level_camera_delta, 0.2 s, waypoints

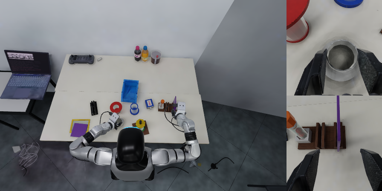R 258 999 428, 3 71 70, 100 3 -7, 56. L -146 1090 380, 47 68 56, 78 -3 -62, 39. Camera 1129, 2 88 48, 100 -2 0

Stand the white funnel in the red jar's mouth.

R481482501515494514528 L516463504500494481461
